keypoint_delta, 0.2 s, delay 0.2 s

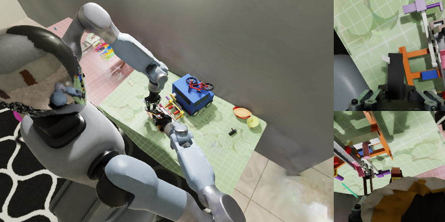R -58 944 590, -43 50 75, -90 -18 -39, 39. L -93 979 643, -18 98 -11, 90 20 39, 27. Camera 1122, 0 84 55, 100 0 0

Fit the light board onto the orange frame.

R490511512507502502498500500 L500500500476495489524506510
